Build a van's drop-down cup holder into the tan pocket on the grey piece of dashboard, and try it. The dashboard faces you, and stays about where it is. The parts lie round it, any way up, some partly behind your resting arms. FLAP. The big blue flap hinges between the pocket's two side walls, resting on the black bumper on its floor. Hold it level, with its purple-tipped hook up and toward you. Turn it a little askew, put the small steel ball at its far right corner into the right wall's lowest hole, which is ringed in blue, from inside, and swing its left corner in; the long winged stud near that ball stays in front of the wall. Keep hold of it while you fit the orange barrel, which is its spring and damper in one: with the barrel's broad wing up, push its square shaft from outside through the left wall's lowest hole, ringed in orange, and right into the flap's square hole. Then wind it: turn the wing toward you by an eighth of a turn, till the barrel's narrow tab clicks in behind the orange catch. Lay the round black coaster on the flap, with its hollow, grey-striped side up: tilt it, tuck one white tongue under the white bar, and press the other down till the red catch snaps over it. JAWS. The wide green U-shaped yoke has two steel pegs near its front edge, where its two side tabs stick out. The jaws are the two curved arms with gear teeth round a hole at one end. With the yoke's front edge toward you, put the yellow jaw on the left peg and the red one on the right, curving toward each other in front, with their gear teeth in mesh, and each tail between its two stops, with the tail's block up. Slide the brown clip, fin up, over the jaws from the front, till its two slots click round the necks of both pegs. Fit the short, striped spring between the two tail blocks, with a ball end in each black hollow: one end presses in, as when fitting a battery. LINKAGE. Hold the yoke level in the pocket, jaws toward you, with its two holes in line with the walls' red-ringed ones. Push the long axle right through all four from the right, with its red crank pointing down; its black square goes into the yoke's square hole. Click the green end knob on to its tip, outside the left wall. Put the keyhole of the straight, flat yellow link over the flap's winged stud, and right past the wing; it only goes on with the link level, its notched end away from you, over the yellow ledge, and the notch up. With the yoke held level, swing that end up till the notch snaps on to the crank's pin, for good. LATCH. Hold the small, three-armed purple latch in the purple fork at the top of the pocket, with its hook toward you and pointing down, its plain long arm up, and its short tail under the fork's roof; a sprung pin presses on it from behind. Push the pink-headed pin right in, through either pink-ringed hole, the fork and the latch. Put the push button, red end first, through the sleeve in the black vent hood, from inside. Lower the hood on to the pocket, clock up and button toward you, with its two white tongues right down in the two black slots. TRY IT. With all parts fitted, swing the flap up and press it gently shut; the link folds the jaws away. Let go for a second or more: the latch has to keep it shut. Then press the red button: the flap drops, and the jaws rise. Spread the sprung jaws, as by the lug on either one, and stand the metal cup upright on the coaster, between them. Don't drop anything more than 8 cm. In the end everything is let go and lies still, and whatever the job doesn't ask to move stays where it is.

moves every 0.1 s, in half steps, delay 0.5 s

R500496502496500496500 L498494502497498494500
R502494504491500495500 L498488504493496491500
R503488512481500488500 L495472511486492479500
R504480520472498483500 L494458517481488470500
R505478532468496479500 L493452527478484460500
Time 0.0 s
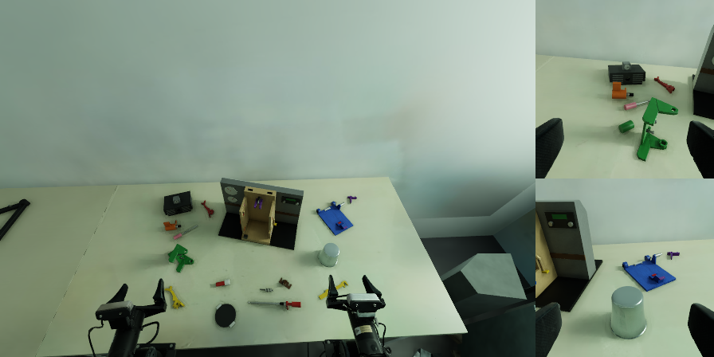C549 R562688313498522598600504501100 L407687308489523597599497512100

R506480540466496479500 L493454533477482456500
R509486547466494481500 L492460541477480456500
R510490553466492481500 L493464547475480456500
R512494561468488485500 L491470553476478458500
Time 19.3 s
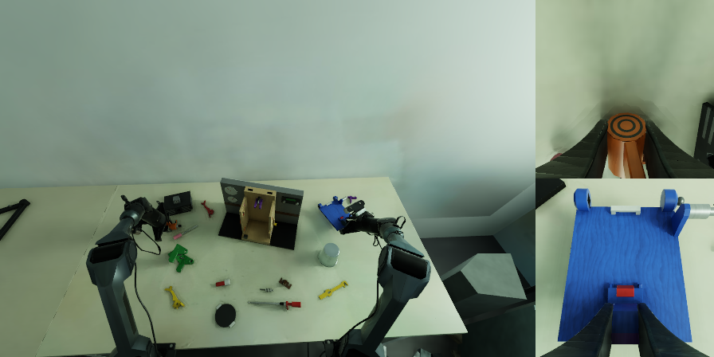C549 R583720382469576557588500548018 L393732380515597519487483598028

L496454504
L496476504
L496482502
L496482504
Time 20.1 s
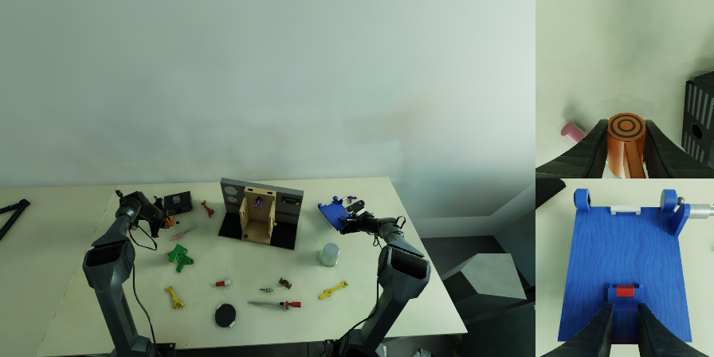C549 R583720382469576557588500548018 L393724379515597518488484598028

hold
hold
hold
R497488488498498500490 L516502498498502500490
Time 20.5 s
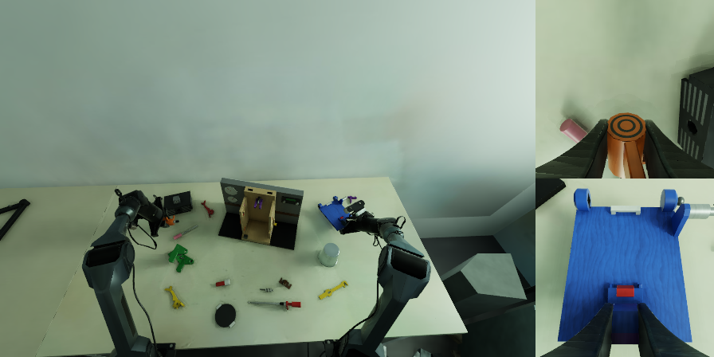C549 R583720382469576557588500548018 L393722380515597519487483598028

R491476475496498502490 L534502498498504500490
R481460456494496505490 L562504498498508500490
R474450440493494507490 L582506496498512500490
R473446432491494507490 L592510495498514498490
R475446430489496507490 L592510497498514498490
R477448430488496505490 L590510499500512500490
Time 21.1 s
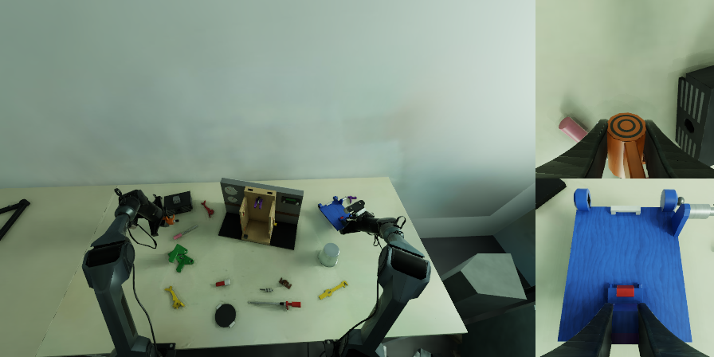C549 R583719381469577557588500548018 L394721380514597519488483598028

R476450428486498503490 L590510499500512500490
R482464446488498503490 L566508499500508500490
R483470450486500501490 L564508499500510500490
R478470446482500502490 L570510499500510498490
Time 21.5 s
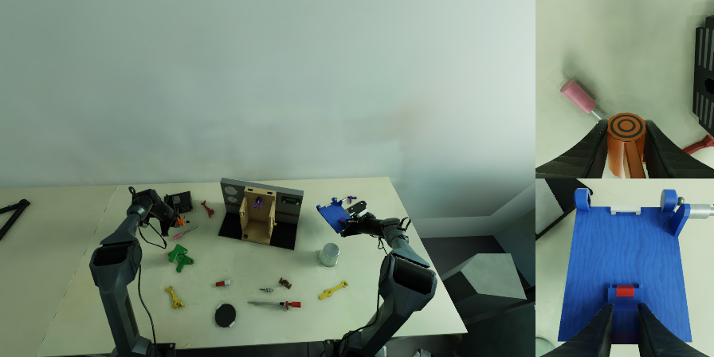C549 R579710374466577554587503550018 L407721379516597516495485599028

R474466440480502500490 L580510498500512498490
R477474452484500502490 L566510499500510500490
R473480455482500500490 L571512503500508500490
R469482455478500498490 L575514502500510498490
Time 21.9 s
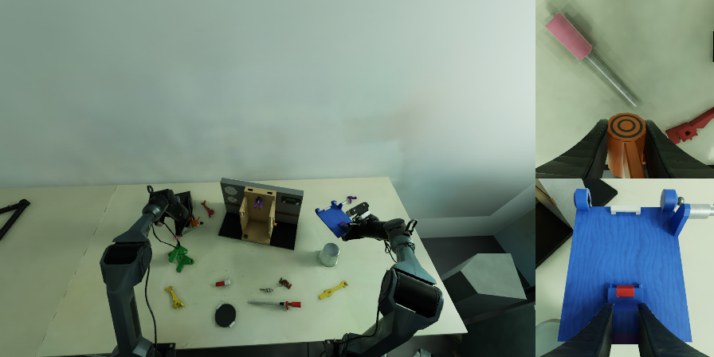C549 R575701363464579549586507551018 L422722379518597514502485599028

R465480449474502499490 L585516501498512498490
R474482462480502498490 L566514499498510500490
R475482468481502494490 L568514497498508500490
R471484469481502492490 L574514496496510500490
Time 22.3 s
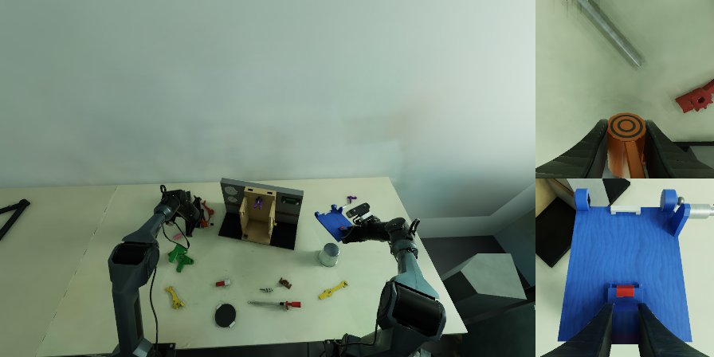C549 R572695356465583543587512548018 L433722379519597513508485599028

R464484465477504490490 L584516495496512498490
R454488461472506487490 L570516493496510498490
R445492457470510481490 L550516493496508500490
R439494458473512477490 L526514495
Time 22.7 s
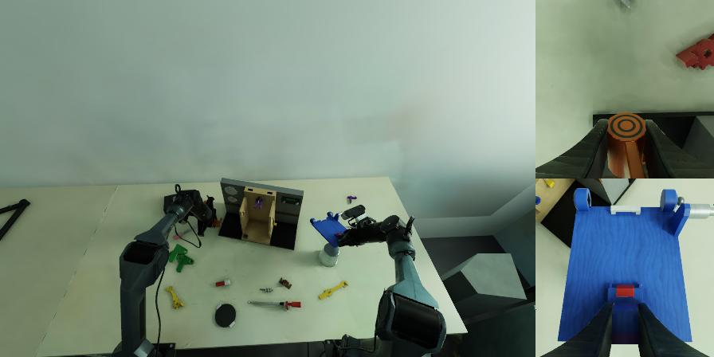C549 R567693349465588533587517546018 L444722379520597513513484598028

R440496460477516472490 L510512499
R442496462485518469490 L502512498
R444496464493518469490 L502512498
R444496466503520470490 L502512498
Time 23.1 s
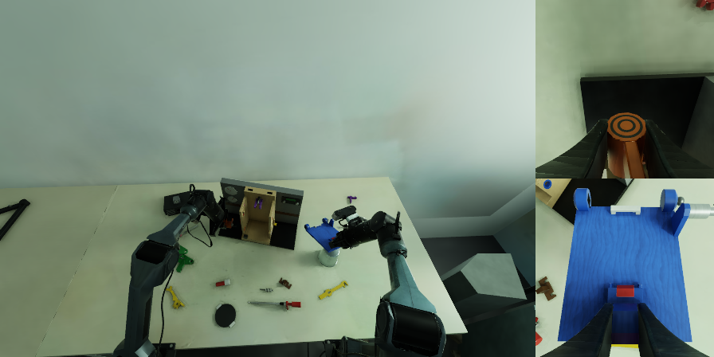C549 R558691343472594520590518541018 L457723379521597511520485597028

R444498464507520469490 L502512498
R444500462515520472490 L502510498
R444500464519520474490 L502506498
R444500468528520479490
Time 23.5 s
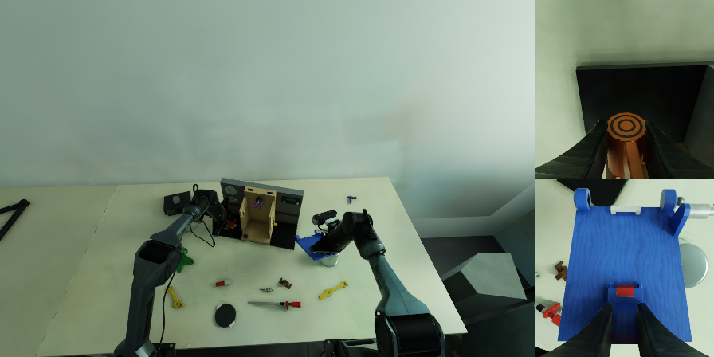C549 R547691336486598511594510534018 L458723379521597511520485597028

R445500470535520484490
R441502474540520494490
R436502481544518501490
R431512493545514507490
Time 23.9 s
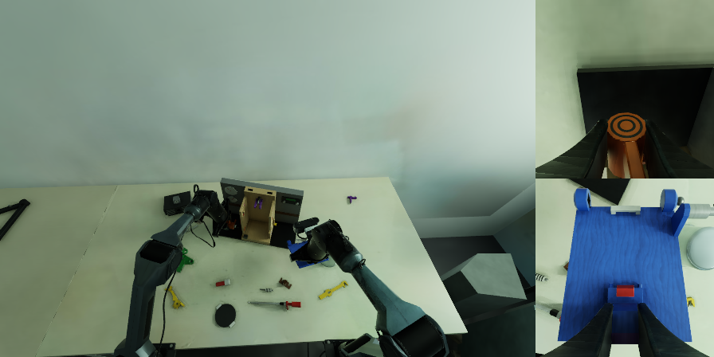C549 R535691329502599515597494525018 L458724379521597510520486597028

R426522502545512511490
R425534514539510512490
R426546522533506513490
R440540524527504509490
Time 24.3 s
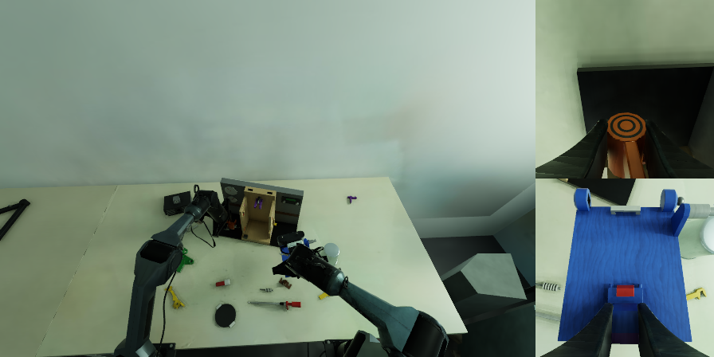C549 R525691321512594531598483513018 L458724379521597510521486597028

R445544528521500508490
R443550532519500506490
R441558534517498504490
R439562536513496505490
